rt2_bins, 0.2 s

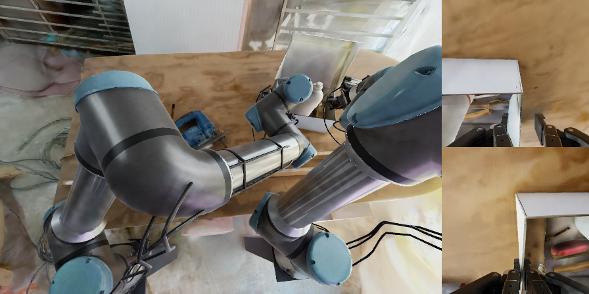R 534 -564 78, 36 -11 -93, 31 95 0, 7. L 570 -311 95, 51 -15 -85, 28 96 0, 39. Camera 78 -9 766, 40 -7 -91, -9 -100 4

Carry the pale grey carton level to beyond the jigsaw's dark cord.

0 128 128 128 128 128 128 255 129 128 125 128 128 128 140
